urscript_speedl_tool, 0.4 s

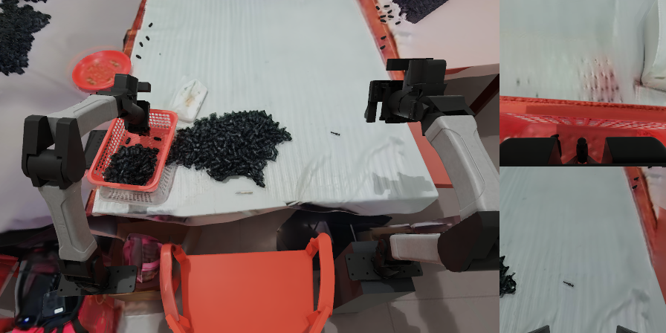R 351 620 541, -3 65 76, 100 1 3, 74. L -356 820 635, 3 88 48, 100 -1 -5, 9. Camera 845, 0 85 52, 100 0 0

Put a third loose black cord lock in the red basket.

speedl(in_tool([0.000, 0.000, 0.000, 0.00, 0.00, 0.00]), a=5) # right
rq_move(0) # right
speedl(in_tool([-0.003, 0.000, 0.001, 0.00, -0.01, -0.01]), a=5) # left
rq_move(186) # left
